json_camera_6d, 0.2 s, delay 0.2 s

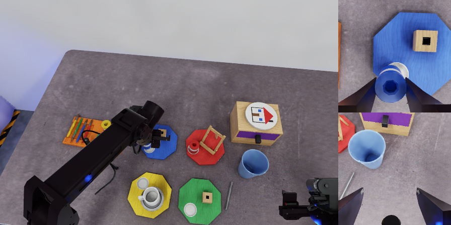R 329 208 551, 0 -8 100, 100 -2 0, 69. L -82 102 770, 1 28 96, 100 8 -4, 36. Camera 782, -1 -51 -86
{"right": {"position": [0.329, 0.208, 0.551], "rotation": [-0.019, -0.997, -0.079, 1.000, -0.019, 0.003], "gripper": 0.069}, "left": {"position": [-0.082, 0.102, 0.770], "rotation": [0.084, -0.957, 0.279, 0.996, 0.076, -0.037], "gripper": 0.036}}

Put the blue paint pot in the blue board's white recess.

{"right": {"position": [0.329, 0.208, 0.551], "rotation": [-0.019, -0.997, -0.079, 1.000, -0.019, 0.002], "gripper": 0.070}, "left": {"position": [-0.076, 0.109, 0.775], "rotation": [0.118, -0.955, 0.271, 0.992, 0.102, -0.072], "gripper": 0.025}}
